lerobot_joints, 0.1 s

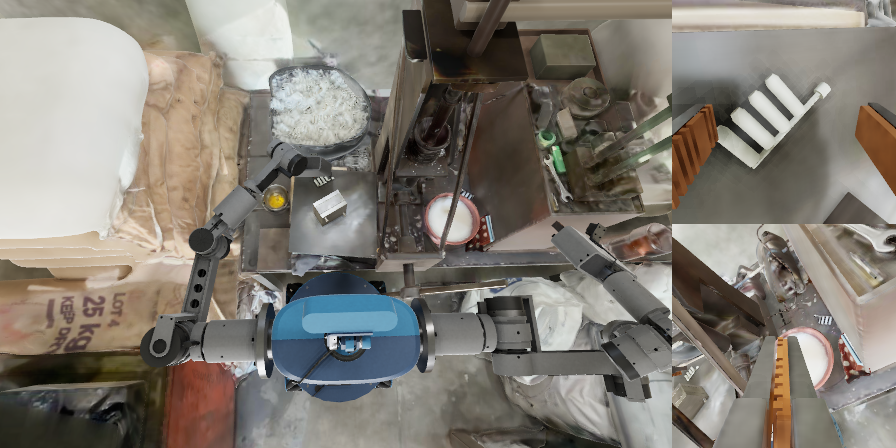R joints 92 6 -116 -63 -122 -107, 219 -482 506, 78 3 -62, -31 -84 -44, 0. L joints -4 100 -33 -103 70 -33, 535 53 138, 17 -39 -91, -18 -92 36, 57. Camera 17 27 1223, 30 -2 -96, -3 -100 1
{"right_j1.pos": 92.3, "right_j2.pos": 5.9, "right_j3.pos": -116.1, "right_j4.pos": -63.4, "right_j5.pos": -122.4, "right_j6.pos": -106.6, "right_grip.pos": 0, "left_j1.pos": -4.0, "left_j2.pos": 99.7, "left_j3.pos": -33.0, "left_j4.pos": -103.2, "left_j5.pos": 70.0, "left_j6.pos": -32.6, "left_grip.pos": 84}

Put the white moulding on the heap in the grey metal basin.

{"right_j1.pos": 92.3, "right_j2.pos": 5.9, "right_j3.pos": -116.1, "right_j4.pos": -63.4, "right_j5.pos": -122.4, "right_j6.pos": -106.6, "right_grip.pos": 0, "left_j1.pos": -3.2, "left_j2.pos": 97.6, "left_j3.pos": -37.5, "left_j4.pos": -100.7, "left_j5.pos": 68.2, "left_j6.pos": -19.9, "left_grip.pos": 85}
